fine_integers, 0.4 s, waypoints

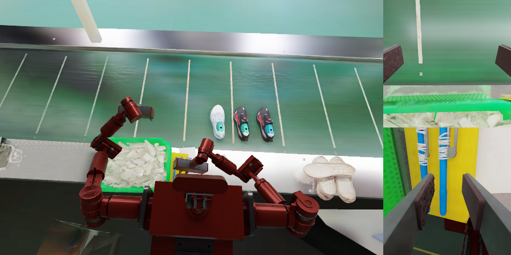R 247 73 65, 6 29 -95, -2 -95 -30, 28. L 503 316 181, 28 -1 -96, 0 -100 1, 94. Camera -109 26 1298, 46 1 -89, 5 -100 1
24686,7311,6481,-28396,421,-839,2782,50303,31624,18098,31016,-14,4363,9400

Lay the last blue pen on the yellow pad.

25414,42,10437,-28181,252,-1972,2728,50257,31317,18050,30997,-62,4333,9333
